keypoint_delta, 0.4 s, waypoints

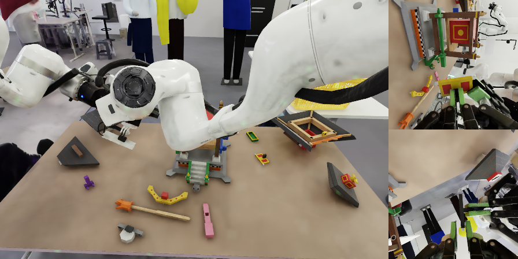R -173 341 599, -23 57 79, -92 -40 2, 17. L -206 363 606, 90 37 -25, 39 -92 5, 8. Camera 577, 1 57 82, 100 -2 0

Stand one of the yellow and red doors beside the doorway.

R499501503483493499514506498 L500500500497507500503493500
